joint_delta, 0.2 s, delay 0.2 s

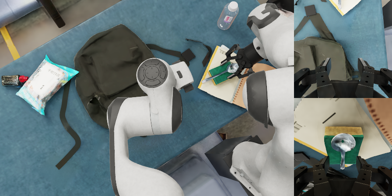R joints 26 24 -62 -144 60 110 -31, 346 -374 72, 9 64 -77, -99 13 0, 50. L joints -30 -8 -9 -135 -14 131 25, 375 -82 253, -4 -18 -98, -99 16 1, 50. Camera 250 79 1181, 16 -10 -98, -55 -84 0

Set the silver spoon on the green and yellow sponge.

R612147378438111665838499 L500500500500500500500499
